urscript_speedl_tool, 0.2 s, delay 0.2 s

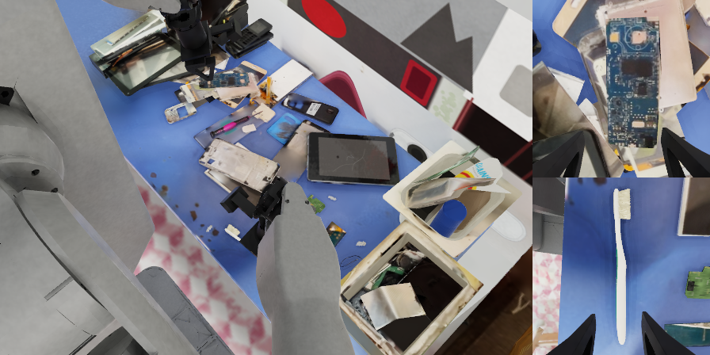R 5 862 367, -12 99 12, 65 -1 76, 37. L -135 865 822, 22 98 2, 12 -1 -99, 61. Camera 939, 0 86 52, 100 0 0

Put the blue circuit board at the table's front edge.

speedl(in_tool([0.000, 0.000, 0.000, 0.00, 0.00, 0.00]), a=5) # right
rq_move(152) # right
speedl(in_tool([0.004, -0.005, -0.006, 0.00, -0.01, 0.00]), a=5) # left
rq_move(82) # left
